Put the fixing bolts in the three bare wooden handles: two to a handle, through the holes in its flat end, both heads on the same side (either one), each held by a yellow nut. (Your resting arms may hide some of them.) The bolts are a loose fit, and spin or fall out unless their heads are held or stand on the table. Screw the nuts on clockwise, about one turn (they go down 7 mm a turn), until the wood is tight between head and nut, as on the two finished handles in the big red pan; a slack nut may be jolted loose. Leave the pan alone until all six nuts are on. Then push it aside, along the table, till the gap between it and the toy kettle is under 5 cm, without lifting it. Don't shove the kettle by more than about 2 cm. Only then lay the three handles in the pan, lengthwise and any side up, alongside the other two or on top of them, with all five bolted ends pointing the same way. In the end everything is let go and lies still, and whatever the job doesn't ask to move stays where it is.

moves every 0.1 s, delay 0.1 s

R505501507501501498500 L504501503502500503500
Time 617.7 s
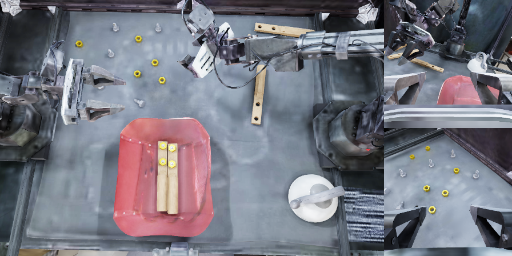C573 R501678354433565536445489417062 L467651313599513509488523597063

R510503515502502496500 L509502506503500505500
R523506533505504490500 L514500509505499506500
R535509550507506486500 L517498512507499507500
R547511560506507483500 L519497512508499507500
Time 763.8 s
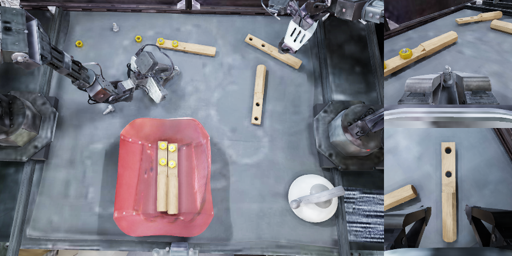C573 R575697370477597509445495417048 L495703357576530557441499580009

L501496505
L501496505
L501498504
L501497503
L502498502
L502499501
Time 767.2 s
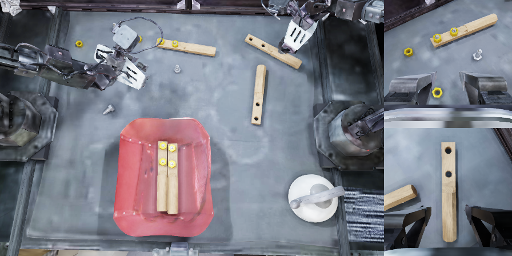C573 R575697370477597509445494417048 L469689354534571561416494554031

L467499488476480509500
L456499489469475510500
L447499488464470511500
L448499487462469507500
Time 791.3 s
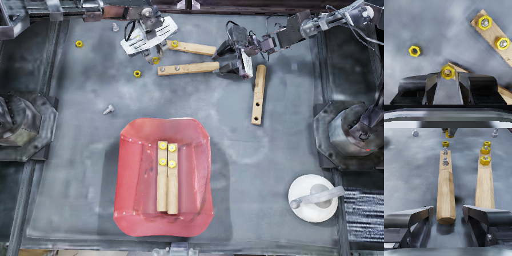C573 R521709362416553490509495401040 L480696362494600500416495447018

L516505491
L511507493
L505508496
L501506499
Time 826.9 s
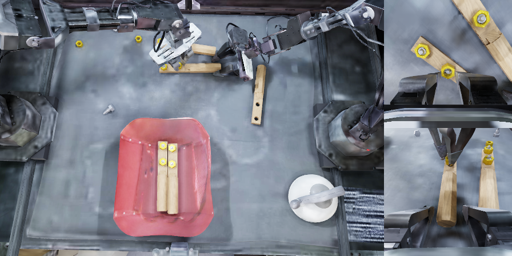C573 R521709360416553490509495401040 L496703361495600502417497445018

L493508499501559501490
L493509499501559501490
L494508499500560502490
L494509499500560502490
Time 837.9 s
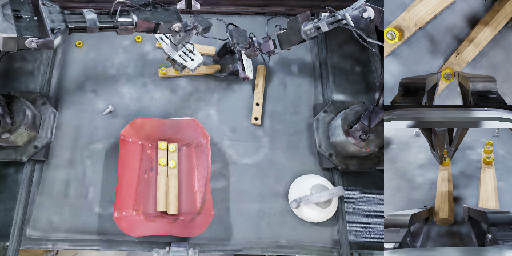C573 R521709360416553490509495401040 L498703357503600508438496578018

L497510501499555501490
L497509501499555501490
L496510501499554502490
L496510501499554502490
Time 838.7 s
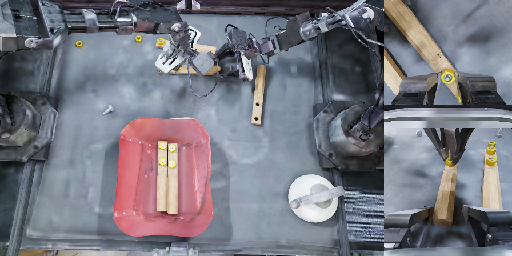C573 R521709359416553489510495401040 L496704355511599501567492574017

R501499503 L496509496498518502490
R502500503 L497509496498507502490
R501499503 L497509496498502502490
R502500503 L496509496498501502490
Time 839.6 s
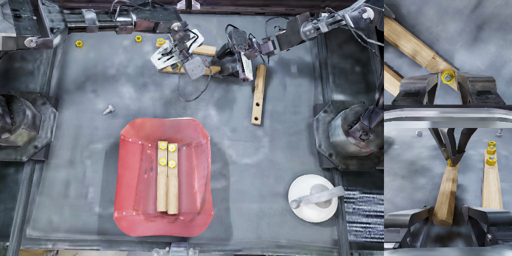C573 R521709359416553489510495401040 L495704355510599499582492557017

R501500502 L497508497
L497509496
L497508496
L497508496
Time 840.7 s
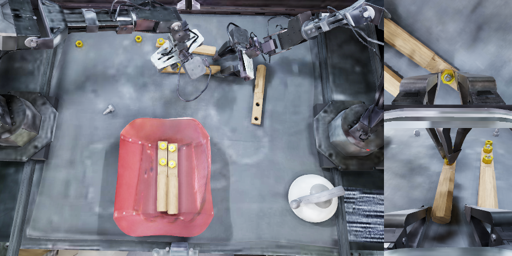C573 R522709360416553490509495401046 L495704355510599498581493558017

R520471497 L500499501499498502519
R526457496 L501498502500498501519
R526460486502484492500 L502498502500498500515
R518478482503480490500 L504496505
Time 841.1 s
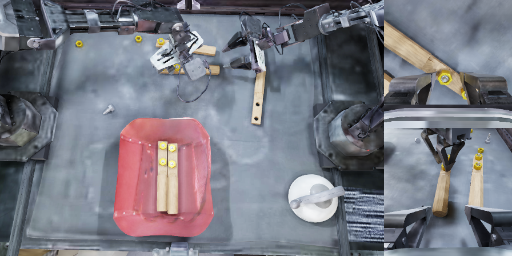C573 R531697361417555488511495401046 L494704354507600496581497558034

R519484476506467483500 L504496506
R525492473510456477500 L504488507
R532495471515448474500 L504480506
R535500470520445474500 L496464501503505499500
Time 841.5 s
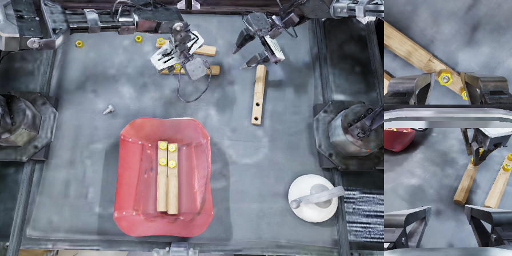C573 R539693355438571465545496411046 L494703354506600496581497558034

R534501469523444476500 L489450496505511500500
R531501472526445481500 L470457482509527501500
R530503474528446486500 L452475470512539503500
R520509481520462492500 L443488463515546502500
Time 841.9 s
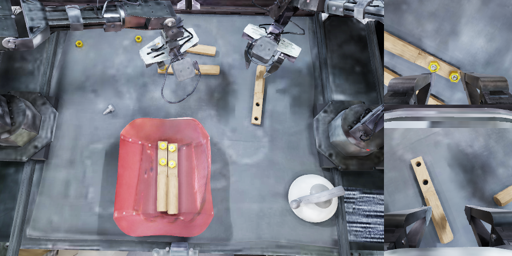C573 R552693346485592463589496454046 L486693350503600501592497539034

R512515486512476495500 L441493462516548501500
R506513492505489497500 L440495464517548498500
R501508494502494498500 L439497464516548497500
R499504493501495498500 L439498464515548494500
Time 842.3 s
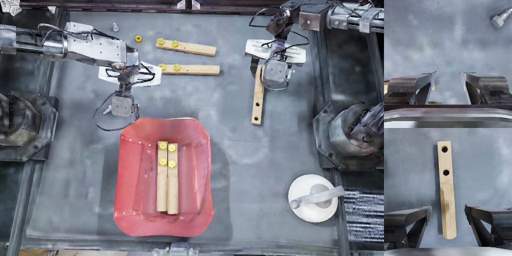C573 R557696344498597475597496477046 L463691337509598516598495479034

R498503493500496498500 L440500464515548493500
R497503492500496499500 L445503466513545492500
R497503493500496499500 L449505469511541492500
R498503494500497499500 L466512481507527495500
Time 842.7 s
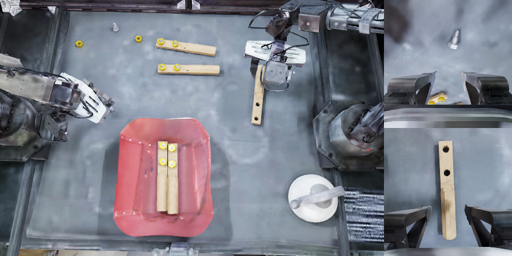C573 R557696343499597476598496479046 L442690325531593521570493429034

R499502497 L480518491504515498500
R500502498 L492515499502506500500
R501502499 L496509501
L498506502
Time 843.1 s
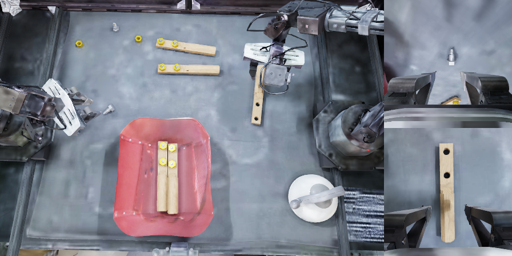C573 R556696342500597476598496481046 L435694322539590518554494416034

L498505501
L498505502
L498504501
L499502501
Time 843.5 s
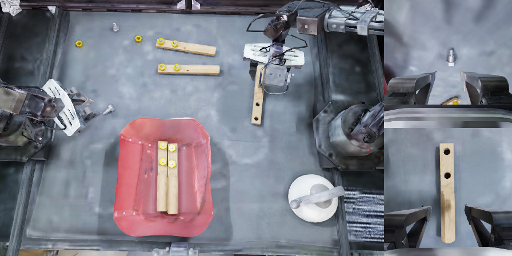C573 R556696342500597476598495481046 L435694322539590519554494416034

L499502501
hold
hold
hold
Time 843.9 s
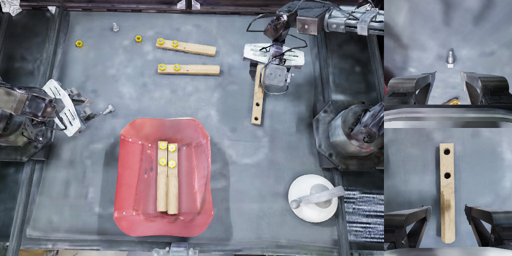C573 R556696342500597476598495481046 L435695322538590519554495416034

hold
L504502504
L508503508
L512513512501499500500
L514521514
L511528509
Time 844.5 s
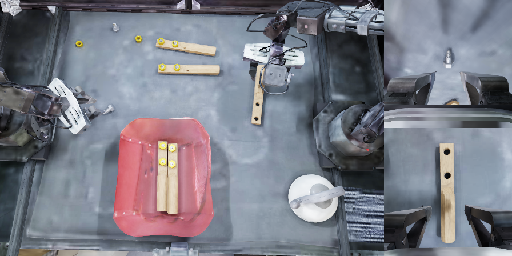C573 R556696342500597476598495481046 L437698325538591520555496416034

L505532505
L501527500
L500520500
L499510500
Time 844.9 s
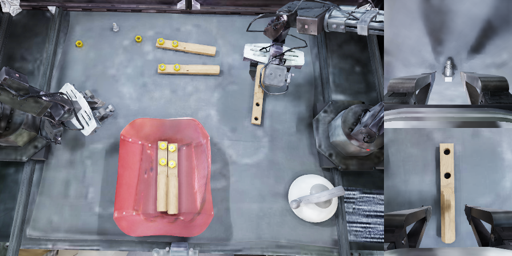C573 R556696342500597476598495481046 L440708326538590520556495417034

L499504501
hold
hold
hold
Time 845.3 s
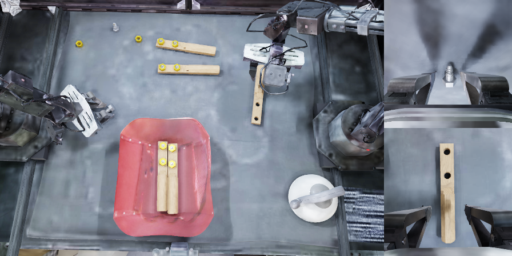C573 R556696342500597476598495481046 L440710326538590520554496416034

L498500501
hold
hold
hold
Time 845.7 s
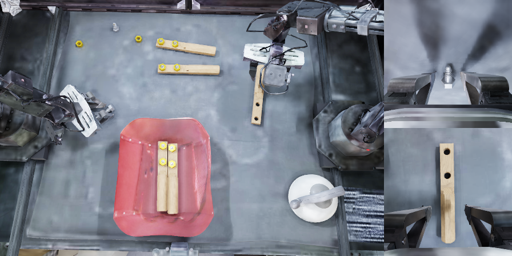C573 R556696342500597476598495481046 L439710326538590520554496416034

hold
L501499501500500499466
L501499500500500499466
L500500500500500500480
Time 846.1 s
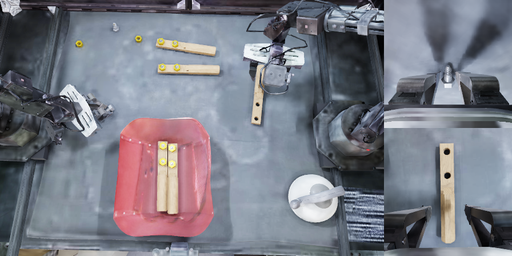C573 R556696342500597476598495481046 L439710326538590520555496416015

L501500499500500500492
L501500500500500500492
L501500500500500500493
L501491499
L501482500
L504461500498496501493
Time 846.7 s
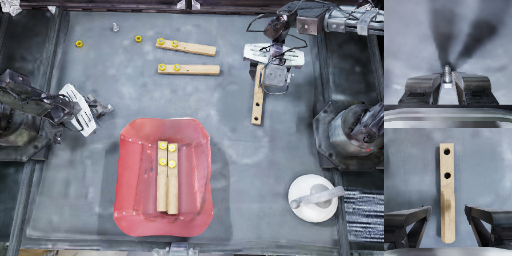C573 R556696342500597476598495481046 L439709327537590520554497416009

L508444500496492502493
L518453503485474510493
L527469506476458518492
L535486509469450520492
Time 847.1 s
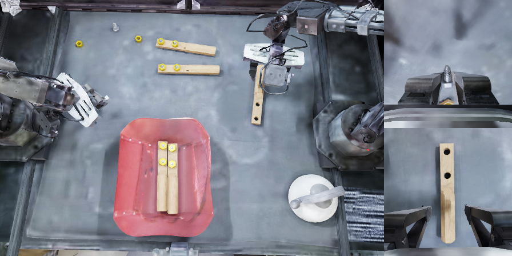C573 R556696342500597476598495481046 L442694327526595518568496427009

L538493508466449517492
L541496509463449511492
L542496509462449506492
L544495510461449499492
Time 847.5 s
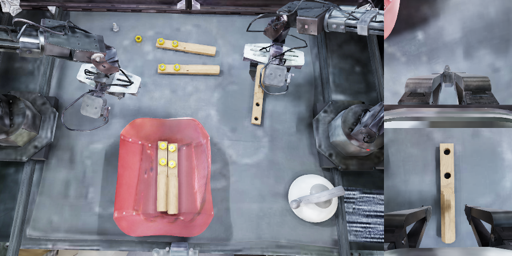C573 R556696342500597476598495481046 L454691328502599485598495482009

L545494510462449494492
L546492511463449487492
L547491513465448482492
L547491515469448476492
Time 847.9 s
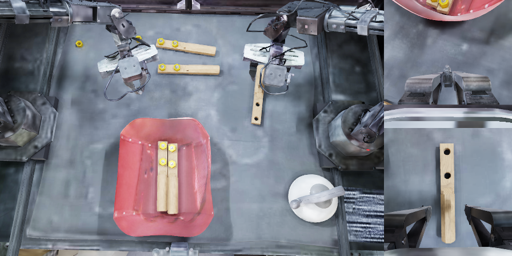C573 R556696342500597476598495481046 L470690331528582450589496545009

L545493515472448473492
L541496513478454472492
L529499512486465479492
L525501510488468480492
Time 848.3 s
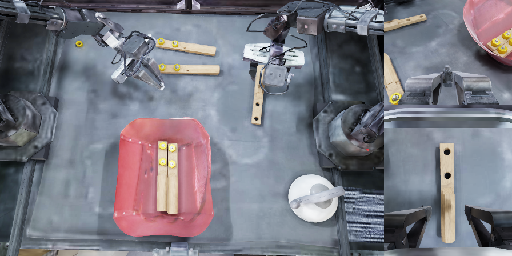C573 R556696342500597476598495481046 L485689335576550458551496586009

L520502510491473483492
L519518508493475484492
L518532507494477484492
L512530504496484489492
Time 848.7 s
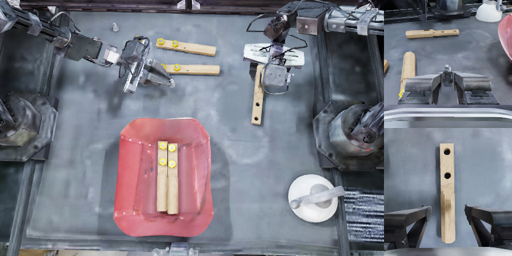C573 R556696342500597476598495481046 L492694339594530482520497598009

L506522501497492494492
L503511501499497497492
L502506499
L503499499
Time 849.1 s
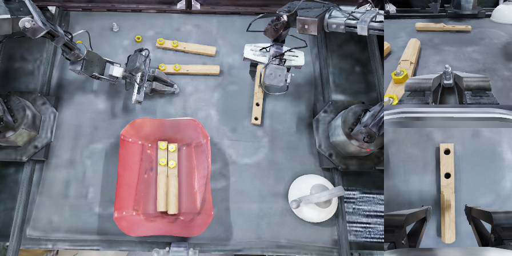C573 R556696342500597476598495481046 L493703340597524491510500600009

L503496499
L503495499
L503495499
L503495499
L503495498
L503495499
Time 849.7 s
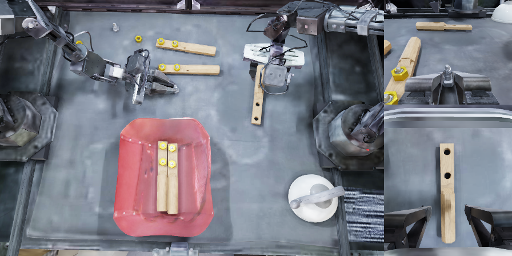C573 R556696342500597476598495481046 L493703340597523491509500600009

L503496499
L502496500
L501497500
L501497501
L501498501
L501498501
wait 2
L500499500500500500524
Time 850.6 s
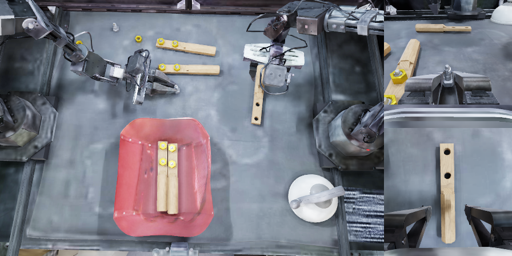C573 R556697342500597476598495481046 L494703340597523491510499600009

L500498500500500500524
L500499500500500500518
hold
hold
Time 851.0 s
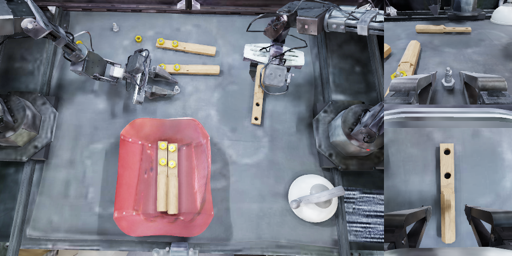C573 R556697342500597476598495481046 L494702340597522491510499600031

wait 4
L495495501
L488491501
L484478502
L480469504
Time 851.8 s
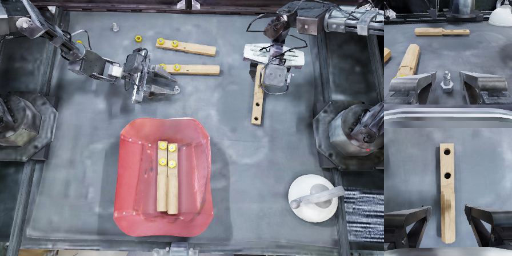C573 R556697342500597476598495481046 L493699339597522490511498599031

L473466519501502511500
L466469533502506521500
L459484546506507528500
L469494540508506521500
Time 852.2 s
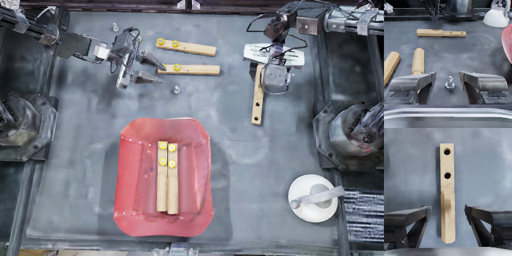C573 R556697342500597476598495481046 L484688345592536484516502599031

L468502540509507522500
L477503528506506517500
L469502540509507522500
L461503550511509528500
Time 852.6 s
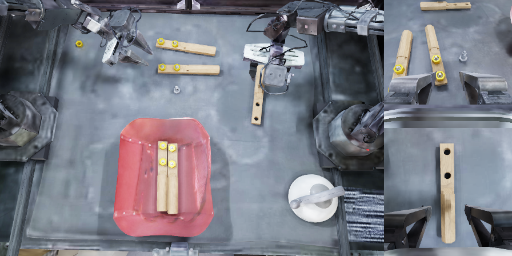C573 R556697342500597476598495481046 L475688356579559481524499597031

L453502560513511532500
L450502564514512534500
L449505563515512535500
L449505563516512535500
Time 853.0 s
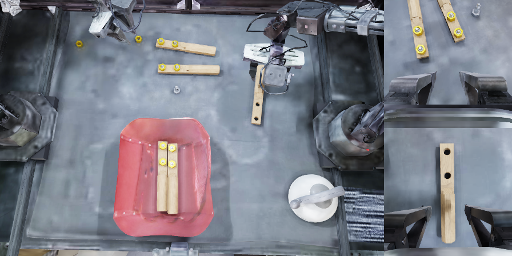C573 R556697342500597476598495481046 L461688374549586484538496592031

L452505560516510532500
L455505557515509529500
L469511541511506519500
L481517525506503511500
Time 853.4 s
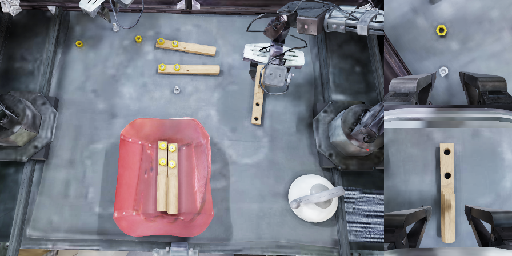C573 R556697342500597476598495481046 L446690392513599497552495585031

L491514513503500505500
L496508509
L498504506
L499504505
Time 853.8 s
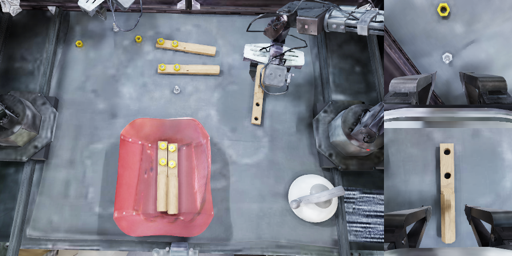C573 R556697342500597476598495481046 L443693396506600501554496584031

L499504505
L499502504
L499501503
L499500502
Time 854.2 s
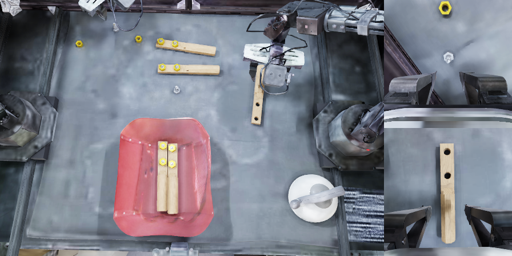C573 R556697342500597476598495481046 L443694397506600502553496585031

hold
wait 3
L503505497
L507510493
L506523492
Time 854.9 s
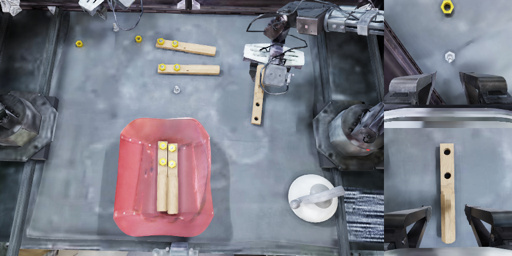C573 R556697342500597476598495481046 L443694398506600502552495585032

L506535489
L504533491
L502527491
L501515493
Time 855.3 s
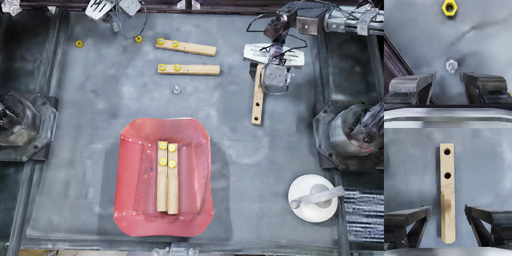C573 R556697342500597476598495481046 L445703397507600503552494585032

L501508493
L500505492
L500504492
L501504493
L501504493
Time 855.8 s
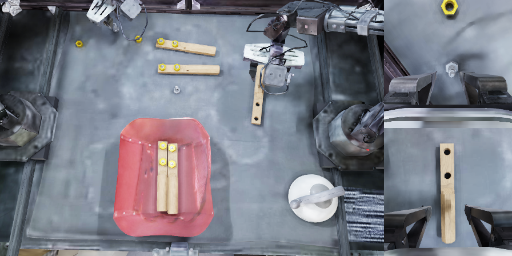C573 R556697342500597476598495481046 L445705397507600503552494585032

L501503494
L501502496
L500501498
hold
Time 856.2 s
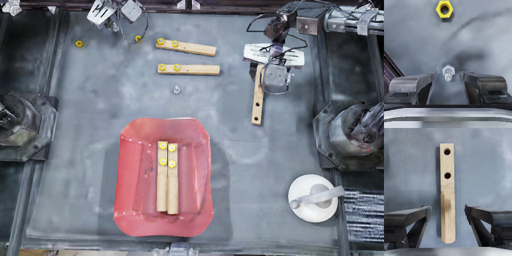C573 R556697342500597476598495481046 L445706395506600502553495585032

hold
R500507500 L499501499500501500469
R500515500 L500500499500501500469
R500527500 L500500501500500499482
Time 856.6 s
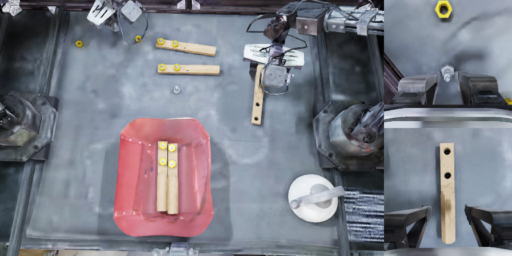C573 R556698342500597476598495481046 L445706395506600502553495585014

R500536500 L501500500500500499492
R500532500 L500499501500501500492
R500524499 L500500500500501500492
R501513499 L500492500
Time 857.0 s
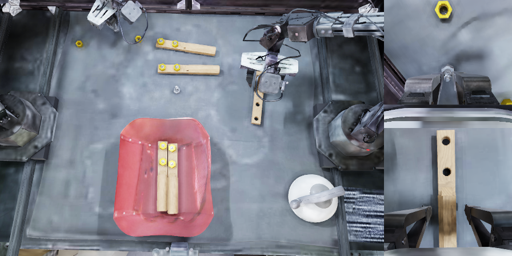C573 R556709342500597476598495480046 L445706395506600502553495585009

R501506499 L500484501
R500502499 L503463497500501499492
L508444497502503499492
L523450479503513498492
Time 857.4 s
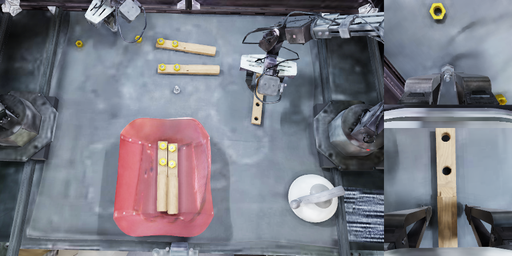C573 R556710342500597476598495480046 L444701393505600499553498585009

L536467461503522498492
L544483447502527498492
L544492441501528499492
L542494441501528500492
